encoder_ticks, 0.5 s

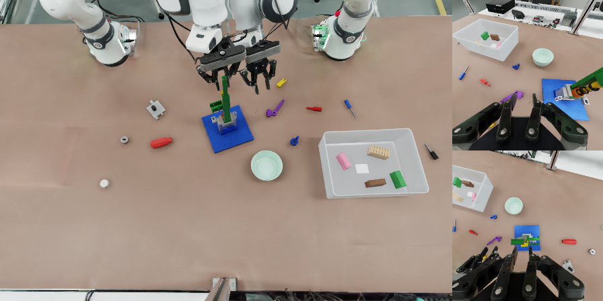R joints 71 9 -15 -109 -9 129 43, 374 9 294, 23 9 -97, 34 -94 0, 27. L joints 28 -32 -97 -145 12 147 -103, 300 151 149, 56 24 -79, 41 -91 2, 39. Camera 871 50 1022, -35 -4 -94, 0 100 -4
2860,2148,1877,810,1948,3521,2540,27,2367,1679,945,403,2181,3721,881,39

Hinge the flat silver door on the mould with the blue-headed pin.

2863,2143,1877,814,1942,3509,2544,26,2100,1795,1318,239,2167,3792,1037,44
